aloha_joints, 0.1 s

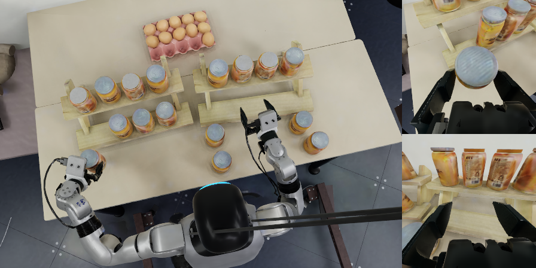R joints -18 -29 -16 -38 43 55 -8, 345 -177 150, 96 18 -20, 18 -98 -1, 74. L joints -5 65 34 4 -26 43 -59, 266 347 117, 72 -32 -62, -40 -92 0, 63. Camera 12 48 1270, 24 -4 -97, -17 -99 0
[-0.087, 1.142, 0.586, 0.071, -0.455, 0.754, -1.030, 0.78, -0.318, -0.503, -0.283, -0.667, 0.745, 0.966, -0.148, 0.91]

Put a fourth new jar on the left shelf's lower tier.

[-0.102, 1.144, 0.573, 0.080, -0.454, 0.750, -1.028, 0.28, -0.318, -0.503, -0.283, -0.667, 0.745, 0.966, -0.148, 0.91]
